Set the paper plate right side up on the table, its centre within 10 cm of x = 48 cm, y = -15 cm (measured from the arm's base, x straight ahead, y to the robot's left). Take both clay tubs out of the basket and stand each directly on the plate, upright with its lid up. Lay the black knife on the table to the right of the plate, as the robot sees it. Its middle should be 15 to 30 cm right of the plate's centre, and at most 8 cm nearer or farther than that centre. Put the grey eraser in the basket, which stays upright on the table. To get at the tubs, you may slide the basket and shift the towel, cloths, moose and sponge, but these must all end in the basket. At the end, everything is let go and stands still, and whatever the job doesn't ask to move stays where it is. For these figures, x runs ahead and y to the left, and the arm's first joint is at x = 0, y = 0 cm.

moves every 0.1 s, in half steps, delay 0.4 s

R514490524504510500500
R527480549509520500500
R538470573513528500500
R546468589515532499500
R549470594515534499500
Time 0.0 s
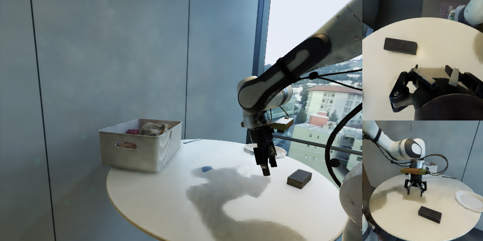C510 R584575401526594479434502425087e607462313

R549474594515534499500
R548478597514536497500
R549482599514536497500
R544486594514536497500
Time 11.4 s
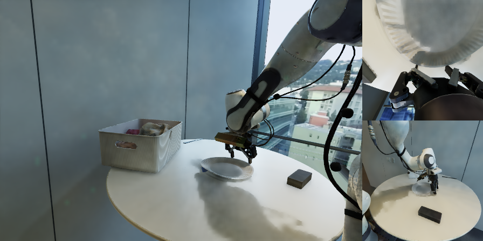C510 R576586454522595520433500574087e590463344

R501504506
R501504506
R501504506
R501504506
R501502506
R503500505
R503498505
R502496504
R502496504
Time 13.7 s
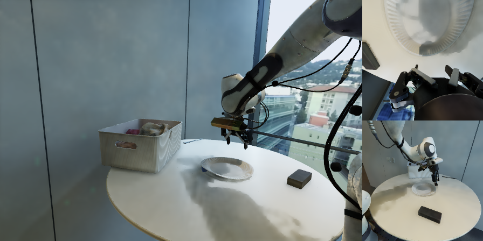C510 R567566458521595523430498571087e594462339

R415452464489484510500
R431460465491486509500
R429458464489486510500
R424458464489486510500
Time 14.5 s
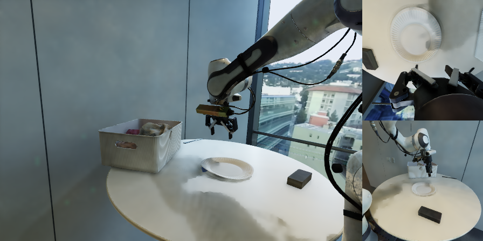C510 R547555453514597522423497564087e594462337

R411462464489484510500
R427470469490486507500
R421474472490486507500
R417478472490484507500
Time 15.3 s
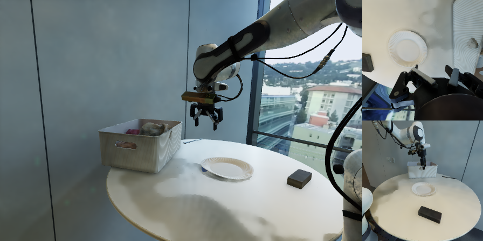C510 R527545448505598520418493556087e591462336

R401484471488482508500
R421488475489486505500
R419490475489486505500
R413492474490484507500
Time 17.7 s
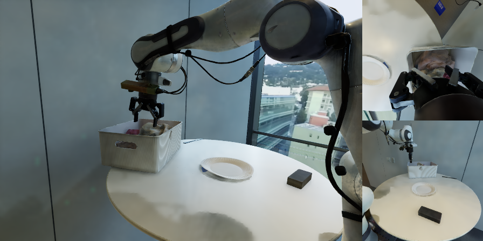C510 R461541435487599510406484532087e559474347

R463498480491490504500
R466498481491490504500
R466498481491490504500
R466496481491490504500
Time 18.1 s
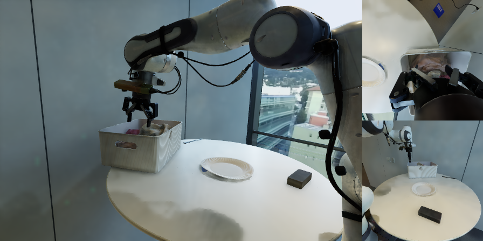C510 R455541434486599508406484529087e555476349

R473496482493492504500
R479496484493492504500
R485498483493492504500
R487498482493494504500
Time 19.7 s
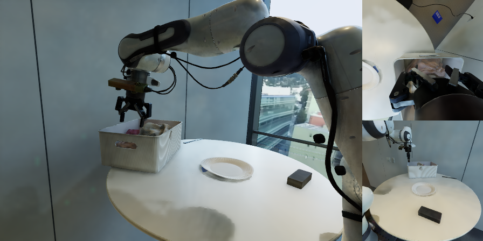C510 R449541431483599504405483526087e551480351

R496558511
R495566512
R491576509
R488576504
R491558491
R495540480
R502518472504496503500
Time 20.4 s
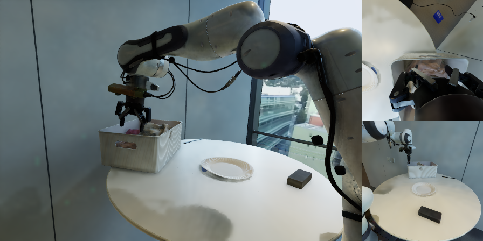C510 R449548432485599503405484526087e550481352

R508506467504496504500
R519498457504494503500
R528494448504492503500
R536494429503488501500
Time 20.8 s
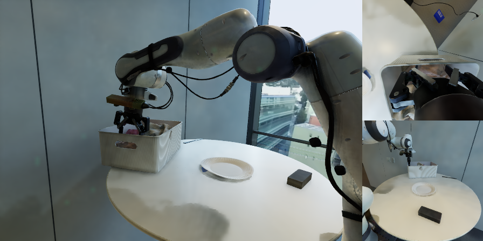C510 R447556431485599502405485525087e549482352

R541496415503486501500
R545498402503484501500
R550500393504484500500
R555502390504482500500
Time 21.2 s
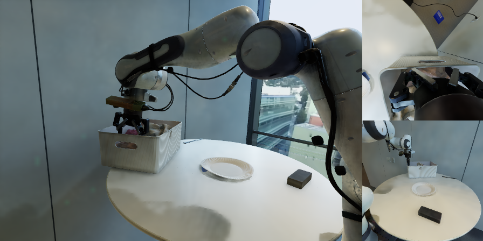C510 R447556428483599502404483524087e551479350

R557502389504482500500
R559502388504484498500
R560504390504484498500
R560504392504484500500
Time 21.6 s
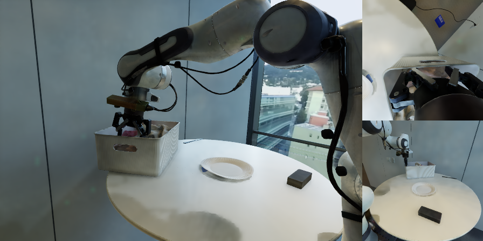C510 R451556418482598501403482518087e557474345

R560504395506484499500
R561504394506484499500
R561504394506486499500
R560506395505486502500
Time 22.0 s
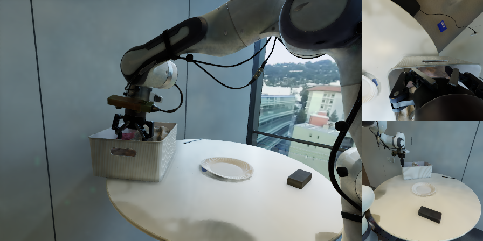C510 R455555405483598499402483511087e565468340

R560506395505486502500
R560506397505488502500
R560506397507490501500
R559506397507490501500
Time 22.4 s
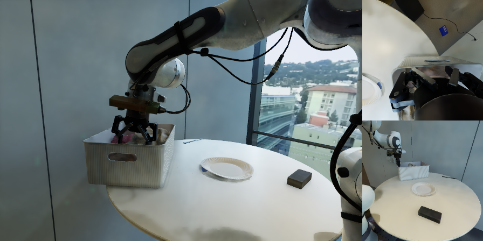C510 R460555393483599498402483505087e573465335

R560506399507492501500
R549506422505496502500
R548506430505496502500
R544508436505498502500
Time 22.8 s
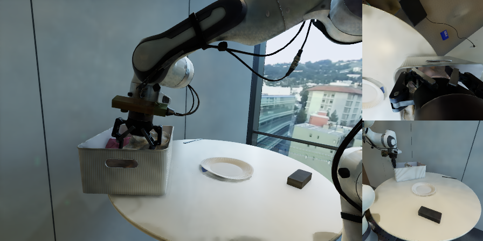C510 R465555381483598497401483499087e581462331

R542508437507498501500
R537508448507498501500
R534508452507498501500
R532508457
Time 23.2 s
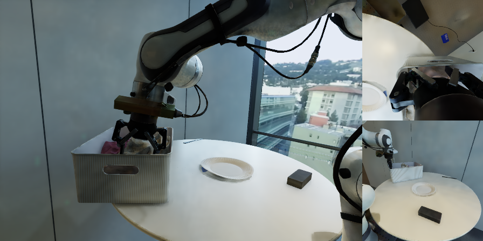C510 R470555371483598496402483495087e588461327

R531510458
R529510459
R528510462
R528510462
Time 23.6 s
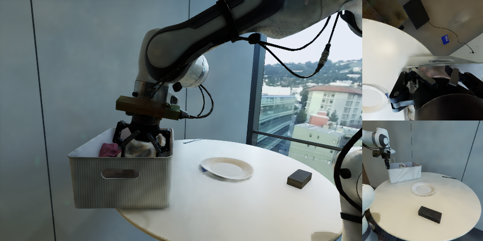C510 R472554366483598496402483494087e591460326

R528508462505498502500
R527508464
R525508470
R522510476
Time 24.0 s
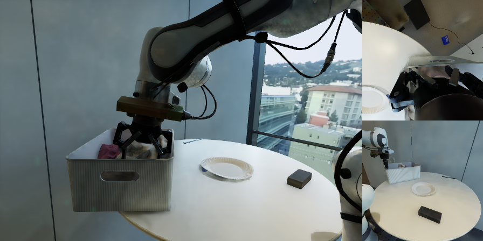C510 R473554363483598496402483494087e593460325

R521510479
R519510480
R518510482
R515508486
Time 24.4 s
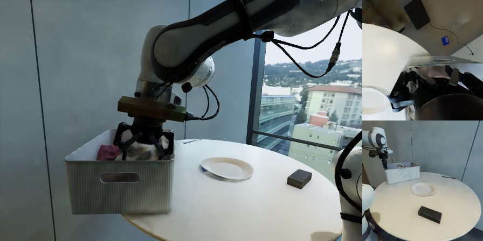C510 R474554361483598497402483493087e595460324

R510506493
R504502500
R500500504
R498500505
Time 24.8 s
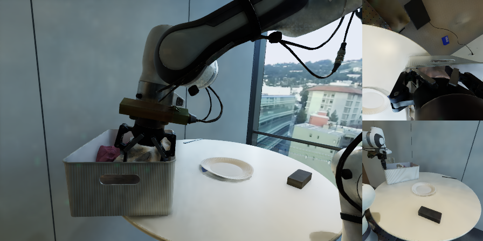C510 R476555359482598498402482492087e597460324

R496500506
R496500506
R496500506
R496500506
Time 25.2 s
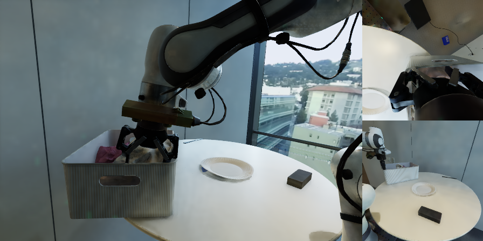C510 R477556359482598499402482493087e599460323

R496500506
R496500504
R496500504
R496500504
R496500504
R495498503
R495498503
R496498502
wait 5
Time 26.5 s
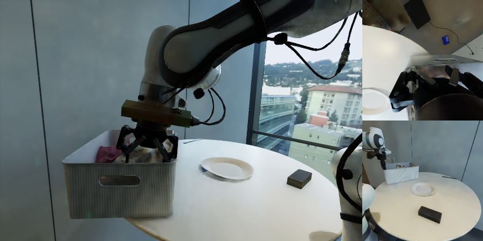C510 R476556359482598499402482493087e598460324

R507454505
R512408510
R514386538499500498460
R517380565501500497460
R514418587502500495460
R508458598504500494460
R500490600503500492460
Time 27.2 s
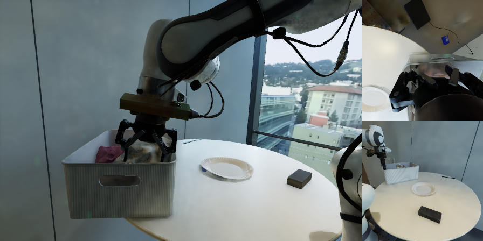C510 R476548360483598498402482493085e599460324

R496506573503498492460
R492510573502498490460
R490508579502498490467
R490504592505498491477
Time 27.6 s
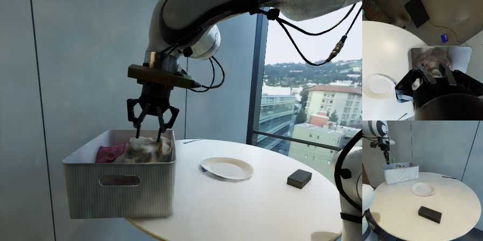C510 R477537375483599499402483495038e597460325

R492500575503498492488
R493500577503498492500
R492500580503498492500
R491500591503498492500
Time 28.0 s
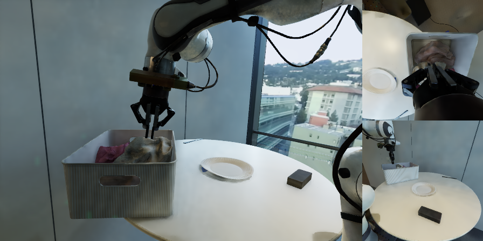C510 R476538385486599500401486496002e591461328

R493500572503498492500
R493502577503498492500
R491502580503498492500
R491500591503498492500
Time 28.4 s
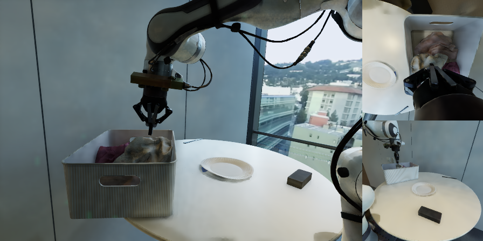C510 R475538396488599501401488496000e585462331

R494500574501498493500
R492500578501498493500
R489500581501498493500
R487500591501500493500
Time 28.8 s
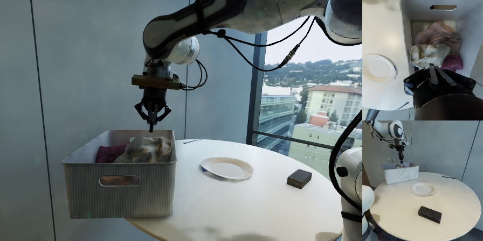C510 R474538407491600502400491497000e578463335

R488500571
R487502573
R485502579497498495500
R485500583
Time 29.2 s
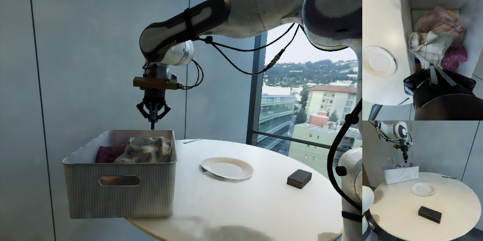C510 R474539419494600504400494498000e571466340

R485500570496498497500
R482502563
R481502552497498499500
R482500545
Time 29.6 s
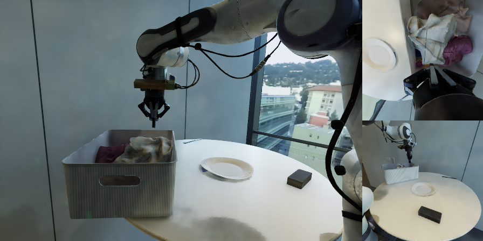C510 R473539432498600506400498499000e563471346

R484498539
R487498533496498500500
R489498528
R489498523
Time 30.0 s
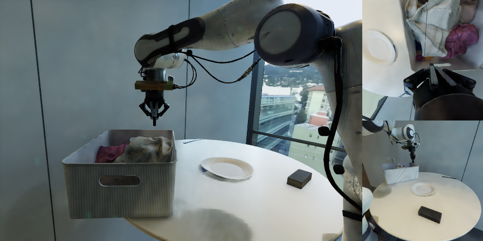C510 R472540440499600507400500499000e558475351

R490500521495498503500
R490500521495498503500
R492500520495498503500
R494500514495498503500
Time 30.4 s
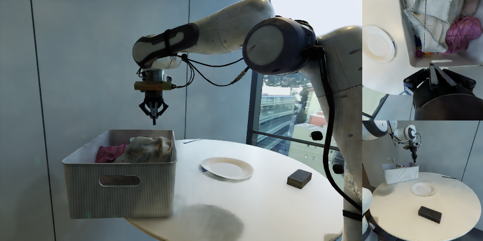C510 R472539444501600507400501499000e555479354

R494500510495498503500
R495500503496498504500
R494498501494498505500
R495498498494498505500
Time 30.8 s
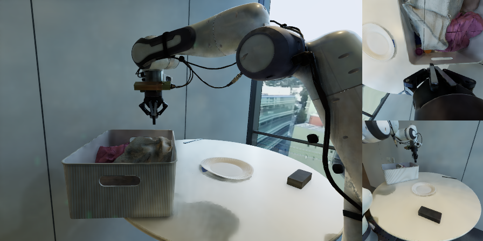C510 R471540447502600507400502500000e553481356

R497498499494498505500
hold
hold
hold
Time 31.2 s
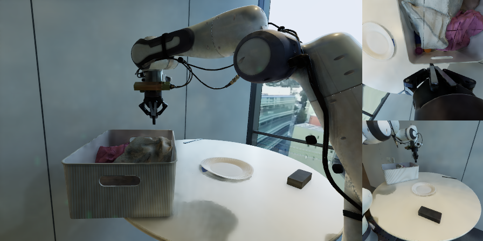C510 R471540448501600507400501500000e552482357

hold
hold
hold
hold
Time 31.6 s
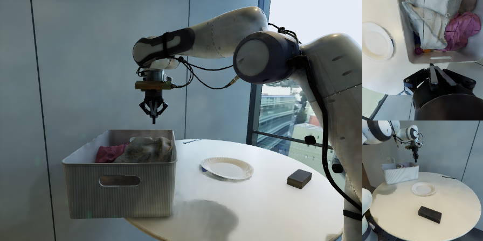C510 R471539448500600505400500499000e553482358

R503512479509496500500
R507524461518492500500
R511550459525490501500
R522568458526490498500
R529584468521494498500
R533592477518496500500
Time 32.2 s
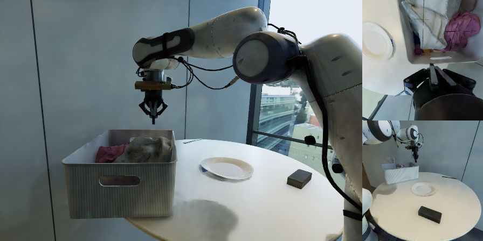C510 R469541448499600506400499498000e553481356

R532570484513498500500
R528568489511500499500
R523570488509502500500
R519556488509502500500
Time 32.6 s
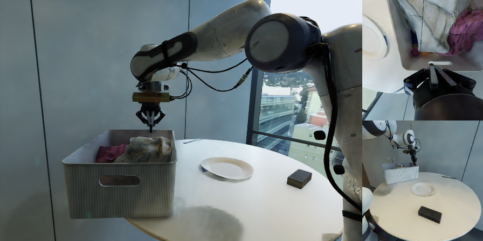C510 R468552445498599516400499492000e556477351

R517556480504502500500
R514556473502502499500
R513540454497502499500
R508526436493502499500
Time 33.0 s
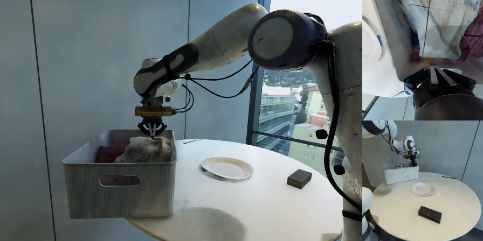C510 R470563444498599517400499492000e556476351

R507510423489502501500
R508500411485502501500
R515496403480502501500
R518494397480502501500
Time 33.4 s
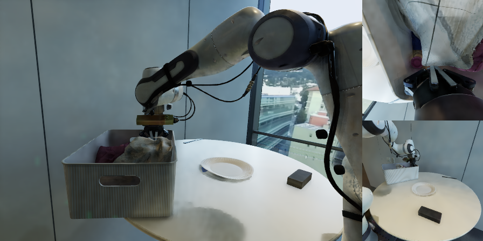C510 R472570441500599514400501491000e556476350

R518494397480502501500
R521494398479502499500
R521496398479502499500
R521496398479502499500
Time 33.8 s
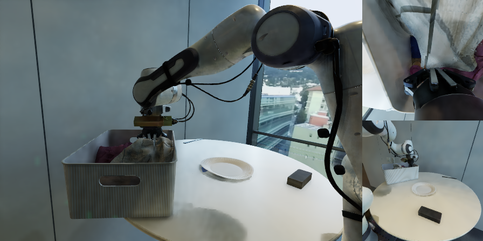C510 R471571432500600507400501491000e557475349

R517478449485500501500
R513460500491500500500
R509442540498506501540
R506432566500510500540
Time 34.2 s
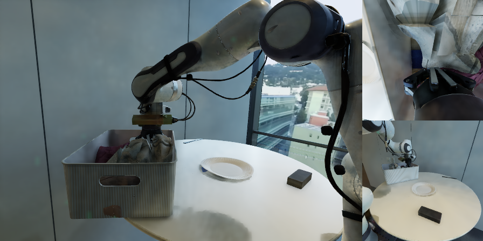C510 R472571421501600496400500492000e559473347

R501432571506524499540
R499436570510536497540
R496440564514546497533
R495440563515550495523
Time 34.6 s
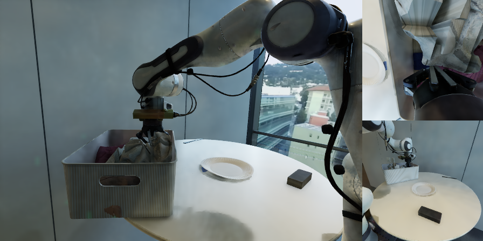C510 R474564423500600494400500494012e560473348

R500438563517552494513
R504436567518552491500
R505456551516538492500
R503476534512524492500
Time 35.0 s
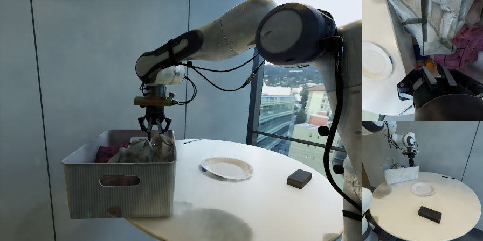C510 R473553433498600498401499513051e559475350

R503494519509514491500
R505502511507510492500
R506502508507506492500
R508500507507506492500
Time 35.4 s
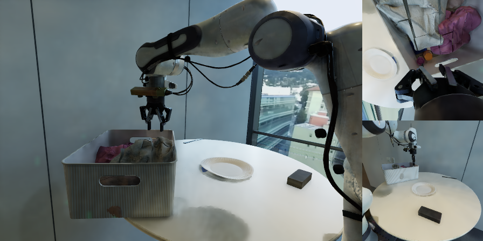C510 R473545440498600503405498531055e557476352

R506498504506504495500
R505498502
hold
hold
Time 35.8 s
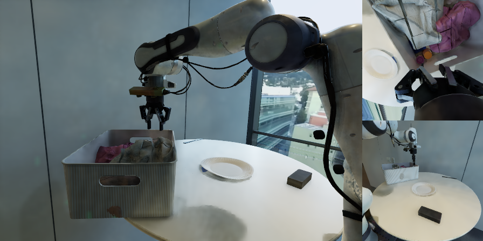C510 R473545442501600504406499534055e556477352

hold
hold
hold
hold
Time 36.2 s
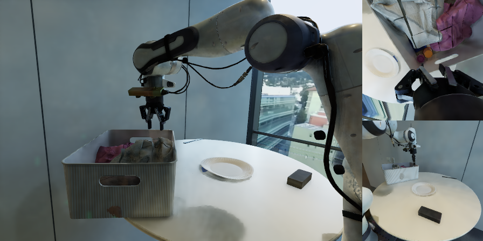C510 R474545442503600506406500535055e556477352

R497502481512506505500
R494504465523512511500
R492518453529516514500
R498530441529516514500
R509556451520510513500
R515578468509506509500
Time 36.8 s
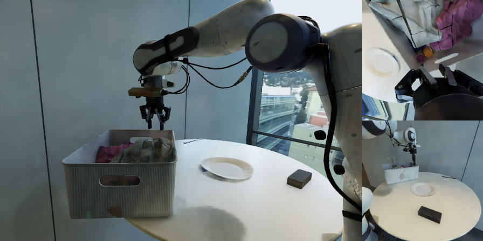C510 R473545443502599511407497538055e557476350

R519578484504502507500
R516582497
R510584502
R505568502
